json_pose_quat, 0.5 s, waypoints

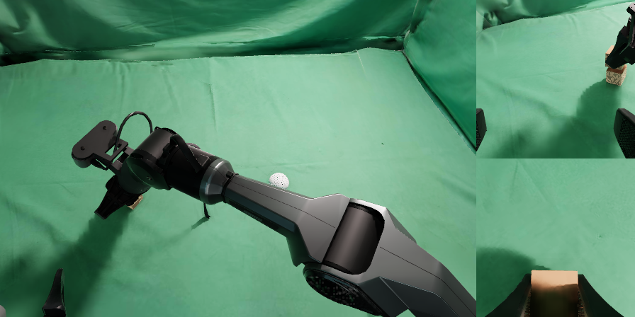R 357 220 58, 32 46 -83, 82 -57 0, 29. L 170 321 131, 96 8 -28, 2 -98 -20, 100. Camera 25 33 594, 58 -4 -82, -7 -100 0
{"right": {"position": [0.357, 0.220, 0.058], "rotation": [0.136, -0.846, -0.446, -0.260], "gripper": 0.029}, "left": {"position": [0.170, 0.321, 0.131], "rotation": [0.085, -0.800, 0.051, -0.592], "gripper": 0.100}}

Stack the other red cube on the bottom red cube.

{"right": {"position": [0.355, 0.219, 0.052], "rotation": [0.135, -0.848, -0.446, -0.252], "gripper": 0.022}}
